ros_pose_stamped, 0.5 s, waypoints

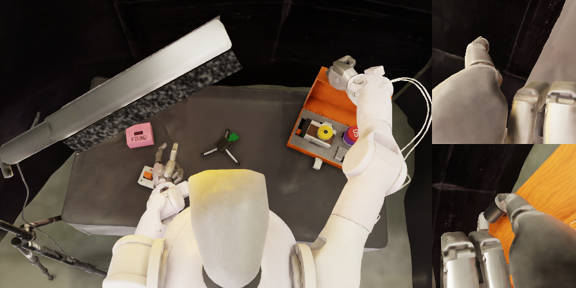R 697 -402 211, 74 -38 -55, -45 -89 1, 22, tips -37 -87 195, -35 -116 195, -18 -80 97, 2 -80 89, 20 -86 80. L 408 193 136, 89 -45 6, 30 47 -83, 93, tips -55 53 197, -54 164 195, -16 78 99, 5 79 94, 23 83 83. Camera 9 25 1272, 34 2 -94, 3 -100 -1
right_pose: {position: {x: 0.6974, y: -0.4015, z: 0.2113}, orientation: {x: 0.857, y: -0.204, z: 0.460, w: 0.113}}
right_gripper: {position: 0.0225}
right_thumb: {thumb_x: -0.0373, thumb_y: -0.0869, thumb_z: 0.1955}
right_index: {index_x: -0.0351, index_y: -0.1159, index_z: 0.1950}
right_middle: {middle_x: -0.0177, middle_y: -0.0796, middle_z: 0.0969}
right_ring: {ring_x: 0.0016, ring_y: -0.0801, ring_z: 0.0888}
right_little: {little_x: 0.0203, little_y: -0.0860, little_z: 0.0798}
left_pose: {position: {x: 0.4081, y: 0.1925, z: 0.1355}, orientation: {x: -0.176, y: 0.661, z: -0.484, w: 0.546}}
left_gripper: {position: 0.0927}
left_thumb: {thumb_x: -0.0553, thumb_y: 0.0527, thumb_z: 0.1969}
left_index: {index_x: -0.0543, index_y: 0.1639, index_z: 0.1950}
left_middle: {middle_x: -0.0164, middle_y: 0.0779, middle_z: 0.0990}
left_ring: {ring_x: 0.0047, ring_y: 0.0793, ring_z: 0.0941}
left_little: {little_x: 0.0225, little_y: 0.0835, little_z: 0.0832}

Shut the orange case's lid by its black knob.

right_pose: {position: {x: 0.5985, y: -0.3594, z: 0.2357}, orientation: {x: 0.905, y: -0.213, z: 0.355, w: 0.093}}
right_gripper: {position: 0.0171}
right_thumb: {thumb_x: -0.0373, thumb_y: -0.0868, thumb_z: 0.1955}
left_pose: {position: {x: 0.4081, y: 0.1926, z: 0.1357}, orientation: {x: -0.176, y: 0.661, z: -0.484, w: 0.546}}
left_gripper: {position: 0.0947}
left_thumb: {thumb_x: -0.0552, thumb_y: 0.0531, thumb_z: 0.1970}
left_index: {index_x: -0.0539, index_y: 0.1630, index_z: 0.1953}
left_middle: {middle_x: -0.0163, middle_y: 0.0778, middle_z: 0.0991}
left_ring: {ring_x: 0.0046, ring_y: 0.0794, ring_z: 0.0940}
